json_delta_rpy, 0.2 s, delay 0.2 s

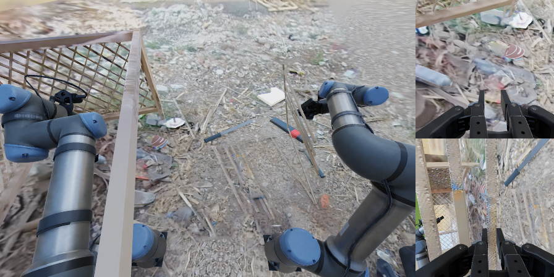R 573 -415 353, 5 92 -38, -2 -38 -92, 14. L 372 532 416, 49 0 -87, 1 -100 1, 24. Camera -102 22 920, 65 3 -76, 3 -100 -1

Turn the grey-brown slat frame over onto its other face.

{"right": {"position": {"x": -0.6, "y": 1.1, "z": -1.0}, "rotation": {"roll": -0.7, "pitch": -0.1, "yaw": 0.2}, "grip": 0.00}, "left": {"position": {"x": 5.0, "y": -1.2, "z": -1.2}, "rotation": {"roll": -0.6, "pitch": -0.2, "yaw": 0.1}, "grip": 0.28}}
